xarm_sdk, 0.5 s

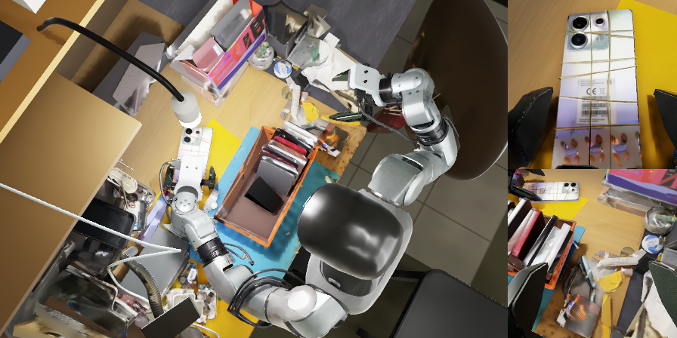R 175 -268 184, 72 38 -59, 43 -90 -7, 82. L 383 7 27, 38 -64 -67, -90 -41 -13, 82. Camera 134 123 1142, 11 -17 -98, -84 -54 0
right.set_servo_cartesian([175.3, -267.6, 184.5, -173.3, -53.9, 19.8])
right.set_gripper_position(850)
left.set_servo_cartesian([383.2, 7.4, 26.6, -168.7, -47.0, -74.1])
left.set_gripper_position(850)

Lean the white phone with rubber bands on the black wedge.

left.set_servo_cartesian([387.9, 5.5, 11.3, -169.0, -43.9, -73.8])
